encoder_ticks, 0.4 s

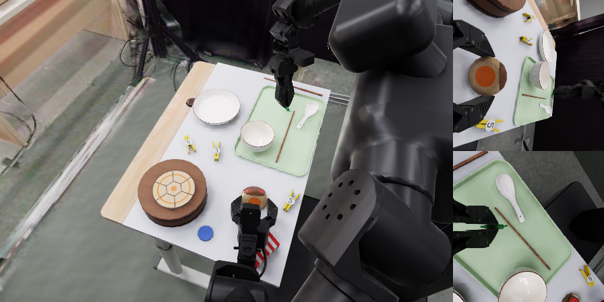R joints -10 -86 46 -93 14 -44 58, 219 -400 69, -24 22 -94, 66 75 1, 9. L joints -36 58 -103 -107 30 -13 2, 203 -1 40, 22 -85 -49, -97 -25 0, 77. Camera 128 427 909, 21 -54 -82, -93 -36 0
1935,1067,2572,995,2206,1548,2706,9,1637,2711,873,835,2384,1903,2072,77

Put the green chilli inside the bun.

1948,1005,2580,661,2080,1936,2709,3,1637,2711,873,835,2384,1903,2072,71
